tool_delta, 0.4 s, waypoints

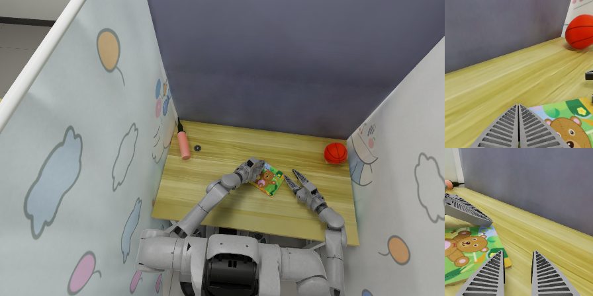R 378 1261 540, -40 36 84, 87 -15 47, 46. L 243 1272 612, 62 52 59, 69 0 -72, 0. Camera 1292, 2 88 48, 100 -2 0

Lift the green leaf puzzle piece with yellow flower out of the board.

R495498500500500500501 L489498500501497500500
